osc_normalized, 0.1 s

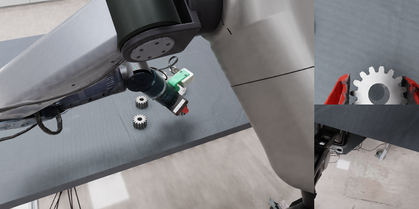R 153 -243 183, -33 1 -94, 26 -96 -10, 98. L 176 65 66, 12 -63 -77, -98 -20 1, 42. Camera -320 362 579, 69 -30 -66, -41 -91 0

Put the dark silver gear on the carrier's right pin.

[0.000, 0.000, 0.000, 0.000, 0.000, 0.000, -0.99, -0.004, 0.000, -0.001, -0.001, 0.004, 0.003, 1.00]
